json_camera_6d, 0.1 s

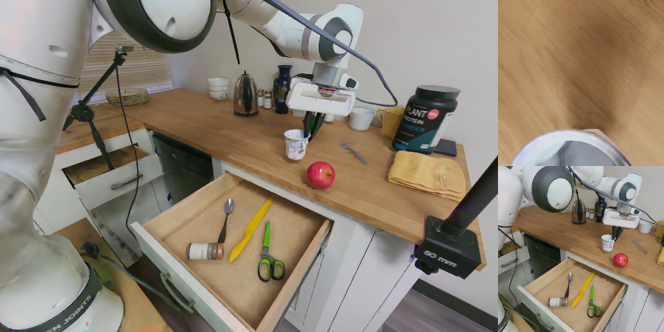R 195 -97 662, -16 85 50, 98 8 17, 5. Camera 376, -1 -85 -53
{"arm": {"position": [0.195, -0.097, 0.662], "rotation": [-0.107, -0.515, 0.851, 0.982, 0.082, 0.173], "gripper": 0.005}}

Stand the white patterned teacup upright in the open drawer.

{"arm": {"position": [0.138, -0.066, 0.587], "rotation": [-0.167, -0.520, 0.838, 0.969, 0.070, 0.237], "gripper": 0.000}}
